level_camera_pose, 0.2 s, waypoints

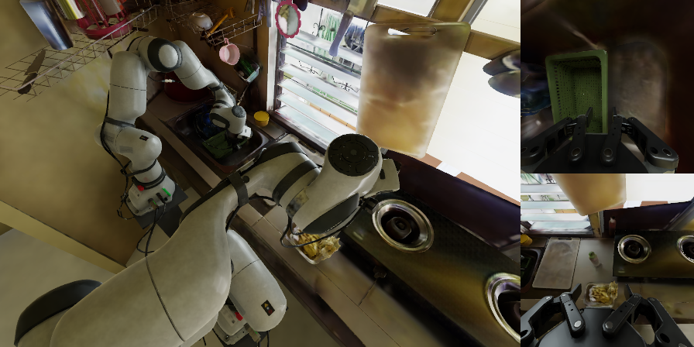R 251 546 329, 34 88 33, 70 0 -72, 89. L -178 1007 951, -21 95 23, 62 31 -72, 45. Camera 1089, 0 80 60, 100 0 0
R563637332534588533570500428089 L455752488479595523562531428045

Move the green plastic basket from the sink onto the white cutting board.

L457759490481596522562529427045
